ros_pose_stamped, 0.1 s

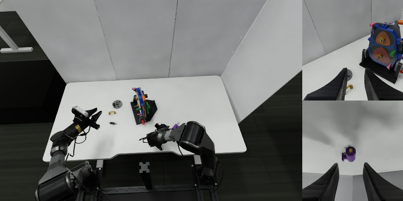R 243 -145 51, 50 -49 -71, 70 72 0, 34. L 278 245 237, 81 -49 -32, -55 -83 -13, 24. Camera -154 -43 970, 56 1 -83, -2 -100 -2
right_pose: {position: {x: 0.2428, y: -0.1448, z: 0.0506}, orientation: {x: 0.348, y: 0.857, z: -0.142, w: 0.352}}
right_gripper: {position: 0.0337}
left_pose: {position: {x: 0.2780, y: 0.2452, z: 0.2369}, orientation: {x: 0.767, y: -0.270, z: 0.570, w: 0.119}}
left_gripper: {position: 0.0240}

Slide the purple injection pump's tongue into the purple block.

right_pose: {position: {x: 0.2470, y: -0.1479, z: 0.0454}, orientation: {x: 0.348, y: 0.857, z: -0.140, w: 0.353}}
right_gripper: {position: 0.0339}
left_pose: {position: {x: 0.2782, y: 0.2451, z: 0.2372}, orientation: {x: 0.767, y: -0.270, z: 0.570, w: 0.119}}
left_gripper: {position: 0.0241}
